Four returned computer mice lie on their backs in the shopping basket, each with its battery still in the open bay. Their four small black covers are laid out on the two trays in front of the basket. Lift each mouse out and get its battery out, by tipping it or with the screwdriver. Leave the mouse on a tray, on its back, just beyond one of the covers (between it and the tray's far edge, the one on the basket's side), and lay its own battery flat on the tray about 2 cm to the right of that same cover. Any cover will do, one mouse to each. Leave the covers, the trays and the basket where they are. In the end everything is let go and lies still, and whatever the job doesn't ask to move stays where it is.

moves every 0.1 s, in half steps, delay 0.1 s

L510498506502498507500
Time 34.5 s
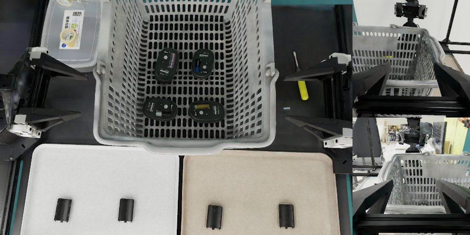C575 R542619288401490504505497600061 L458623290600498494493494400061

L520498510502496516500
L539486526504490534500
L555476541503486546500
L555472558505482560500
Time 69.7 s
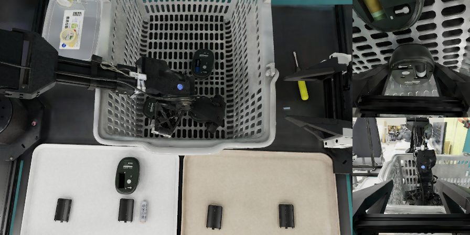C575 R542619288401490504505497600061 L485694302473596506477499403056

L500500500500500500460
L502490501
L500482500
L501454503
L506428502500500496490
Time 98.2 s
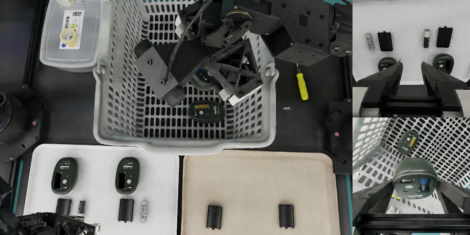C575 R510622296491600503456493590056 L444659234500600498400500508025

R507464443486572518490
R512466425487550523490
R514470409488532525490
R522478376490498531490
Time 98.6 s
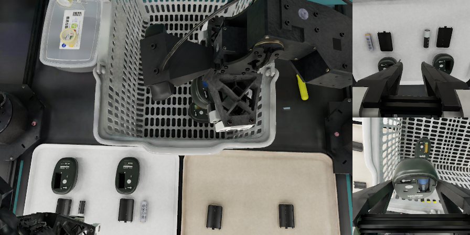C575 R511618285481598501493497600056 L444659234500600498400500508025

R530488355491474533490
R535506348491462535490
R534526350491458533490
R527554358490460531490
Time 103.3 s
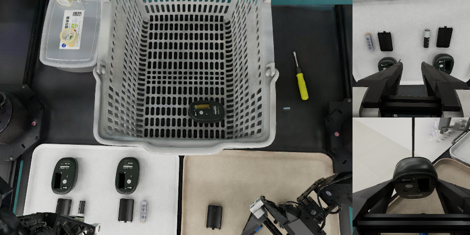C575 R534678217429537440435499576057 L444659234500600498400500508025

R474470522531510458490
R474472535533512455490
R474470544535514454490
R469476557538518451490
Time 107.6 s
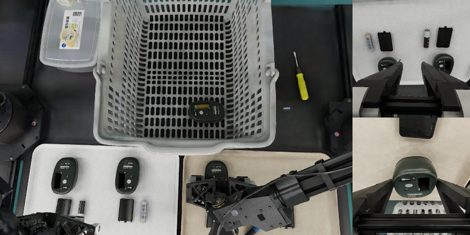C575 R521693257502595531400501502060 L444659234500600498400500508025

R496458499
R497438497
R507430483494500504500
R518434470490500505500
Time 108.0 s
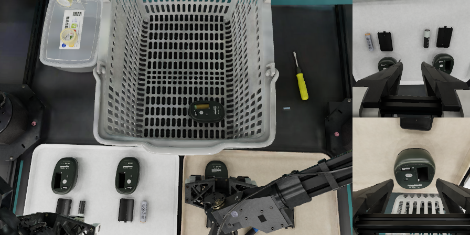C575 R521687257503595531400502504060 L444659234500600498400500508025

R545458440481508505472
R564480411474514507472
R586500394467532509483
R597510388465546508500
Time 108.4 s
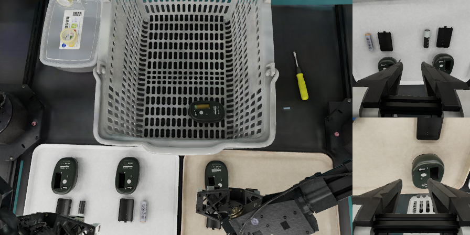C575 R530683244502598518401499515033 L444659234500600498400500508025

R582512410470544506500
R565508433477532504500
R537504465486518503500
R518500486493508502500
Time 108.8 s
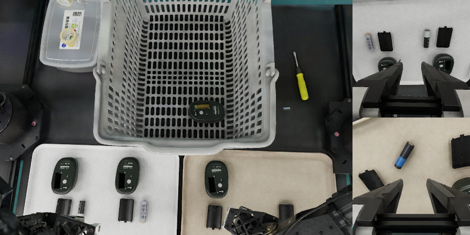C575 R540685231502600504406500535033 L444659234500600498400500508025

R510498495
R507496498
R507498498
R507498498
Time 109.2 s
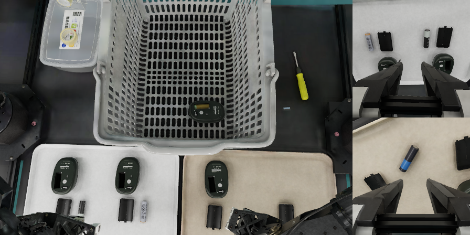C575 R541685231501600502407500538033 L444659234500600498400500508025

R504498500
hold
hold
hold
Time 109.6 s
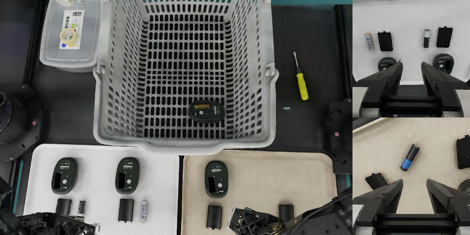C575 R541684231501600502407500538033 L444659234500600498400500508025

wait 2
R500506496500514500500
R501510492500530500500
R503522486500554500500
R505536482501572498500
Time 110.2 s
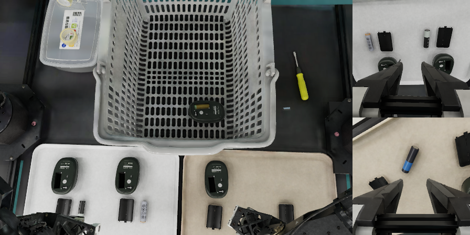C575 R541685229500600501416499555033 L444659234500600498400500508025

R503546486501558498500
R504550491503540497500
R503550497503518497500
R502550501503506499500
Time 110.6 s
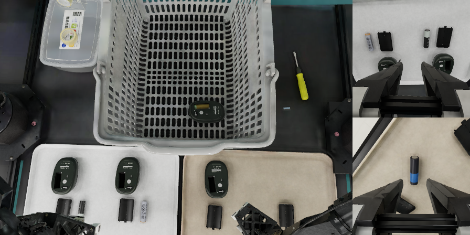C575 R541691227500600501436500577033 L444659234500600498400500508025

R501542503
R500534504
R501524503
R502518505
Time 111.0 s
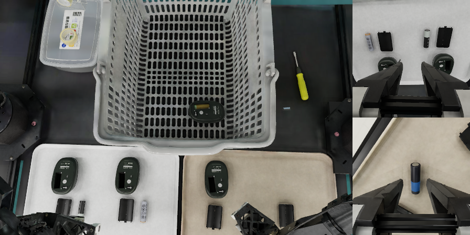C575 R541695227500600500437500577033 L444659234500600498400500508025

R502514505
R501512503
R501510503
R501510503
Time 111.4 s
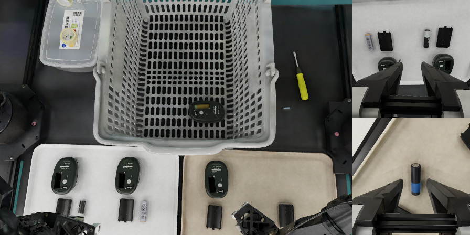C575 R541696227500600501437500577033 L444659234500600498400500508025

R501508503
R501506503
hold
hold
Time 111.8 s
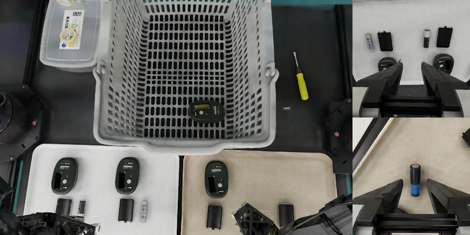C575 R542697227501600502436499577033 L444659234500600498400500508025

hold
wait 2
R500500500500500500467
R498500499500500500467
R500500500501500498481
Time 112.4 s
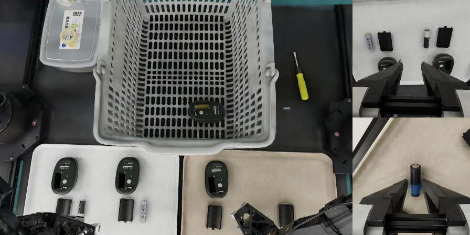C575 R542697227501600502436499577016 L444659234500600498400500508025

R500500500501500498488
R500500500500500500488
R498500499500500500488
R500490500
R500478500
R492460503498490499490
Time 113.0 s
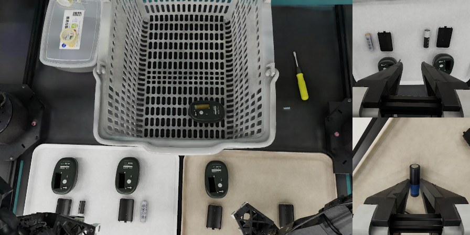C575 R542697228503600503436499577012 L444659234500600498400500508025

R481440504497480503490
R463442512496452505490
R450456524496430505490
R439472534496418505490
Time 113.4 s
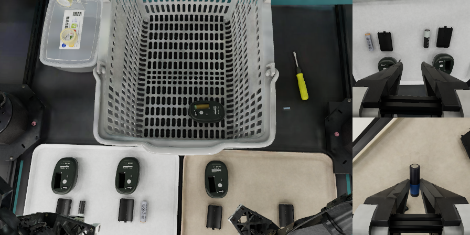C575 R540691229503600503417501555012 L444659234500600498400500508025

R437480536494414504490
R448502529497432503490
R462520522497454501490
R476532512499476502490
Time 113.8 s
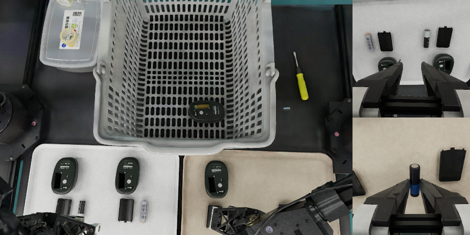C575 R533692234502600503401501512012 L444659234500600498400500508025

R485534505499492502490
R488524504
R494516504
R498506506
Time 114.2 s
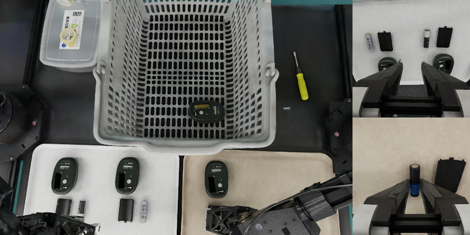C575 R531696234501600502400501508012 L444659234500600498400500508025

R498502506
R498500506
R499502508
R499500508
R499498508
R498498506
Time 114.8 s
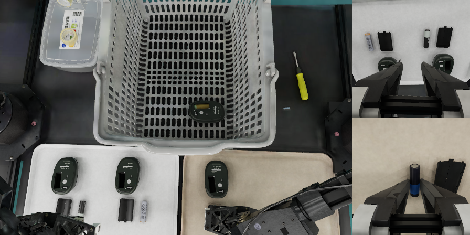C575 R531697234501600502400501508012 L444659234500600498400500508025

R499498504
R500498504
hold
R500498504
hold
